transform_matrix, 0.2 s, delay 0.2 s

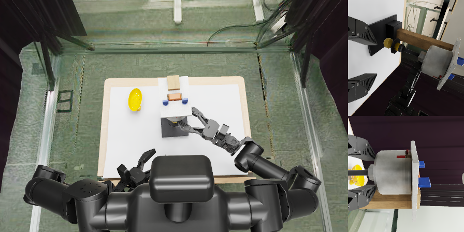R 400 -32 234, 51 86 2, 86 -51 -1, 55. L 239 67 161, 73 -63 -25, -52 -76 38, 62. Camera 3 16 1334, 34 -1 -94, -2 -100 1
right matrix: -0.002 0.858 0.514 0.400 -0.024 -0.514 0.857 -0.032 1.000 -0.010 0.021 0.234; gripper: 0.055
left matrix: 0.435 -0.520 0.735 0.239 0.151 -0.763 -0.629 0.067 0.888 0.385 -0.254 0.161; gripper: 0.062

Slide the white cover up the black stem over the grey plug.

right matrix: 0.009 0.857 0.514 0.380 -0.010 -0.514 0.857 -0.064 1.000 -0.013 0.004 0.224
left matrix: 0.435 -0.521 0.735 0.239 0.151 -0.762 -0.630 0.067 0.888 0.385 -0.253 0.161; gripper: 0.063
